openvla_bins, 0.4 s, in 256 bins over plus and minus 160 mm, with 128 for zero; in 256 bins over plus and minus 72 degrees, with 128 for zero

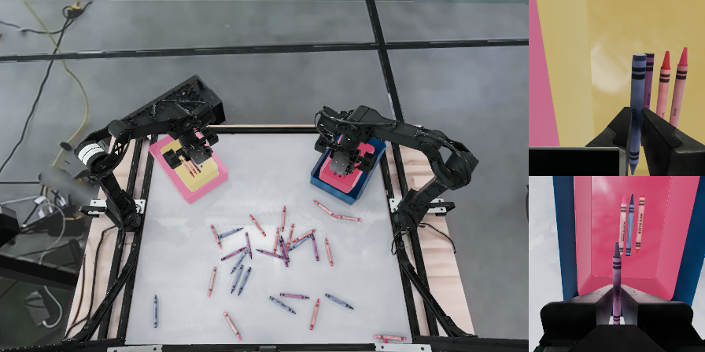R 252 -43 1029, 1 42 91, 88 43 -21, 7. L -246 -66 1105, -1 42 91, -79 55 -26, 7. Camera 1036, 0 -42 -91

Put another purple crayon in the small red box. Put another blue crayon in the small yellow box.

143 122 188 127 129 132 0 126 134 144 128 128 127 69
